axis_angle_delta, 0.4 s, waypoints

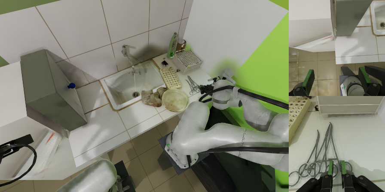R 268 -670 19, 81 -2 -58, -4 -100 -3, 18. L 203 360 487, 50 0 -86, 0 -100 0, 91. Camera -81 39 961, 45 -25 -86, -48 -88 0

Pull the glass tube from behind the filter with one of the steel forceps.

right position: 0.2 -0.2 -0.7; rotation: -0.90 -0.44 0.02 1.8; gripper: 1.8
left position: 0.0 0.0 0.0; rotation: -0.56 0.57 -0.60 0.1
